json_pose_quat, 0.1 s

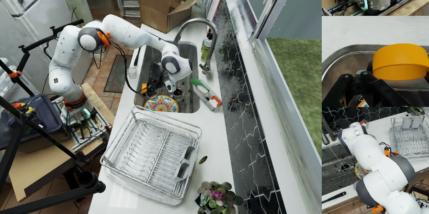R 275 362 22, -51 -61 -60, -74 67 -5, 74. Camera 889 0 849, -44 36 -82, 64 77 -1
{"arm": {"position": [0.275, 0.362, 0.022], "rotation": [0.397, 0.355, -0.822, 0.201], "gripper": 0.074}}

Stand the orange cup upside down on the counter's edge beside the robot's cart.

{"arm": {"position": [0.249, 0.325, 0.048], "rotation": [0.507, 0.346, -0.755, 0.230], "gripper": 0.034}}
